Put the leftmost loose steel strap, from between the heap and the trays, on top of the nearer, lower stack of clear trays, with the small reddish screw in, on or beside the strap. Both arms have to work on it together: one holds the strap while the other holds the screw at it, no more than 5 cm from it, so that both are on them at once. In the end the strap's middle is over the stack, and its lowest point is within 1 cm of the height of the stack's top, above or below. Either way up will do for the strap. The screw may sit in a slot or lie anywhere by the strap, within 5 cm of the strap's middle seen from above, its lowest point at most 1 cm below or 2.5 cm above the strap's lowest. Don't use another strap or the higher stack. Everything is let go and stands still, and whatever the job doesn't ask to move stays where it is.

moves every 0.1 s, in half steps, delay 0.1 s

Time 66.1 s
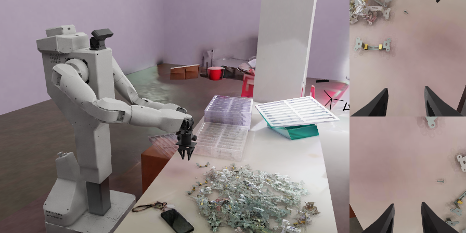C521 R516708636501600499589499455032e416629601 L518708677514569429402499480043e437686794 E500542

B519492500
B519492500
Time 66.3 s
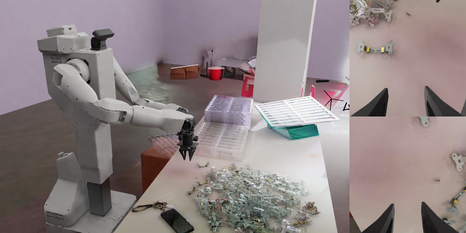C521 R518708634501600499589499455032e418629600 L520708675514569429402499480043e439686793 E500542

B519492500
B519492500
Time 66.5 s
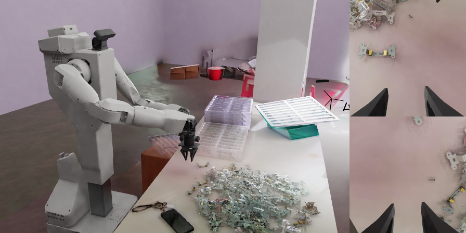C521 R520708633501600499589499455032e420629598 L522708674514569429402499480043e441686791 E500542

B519492500
B518492500
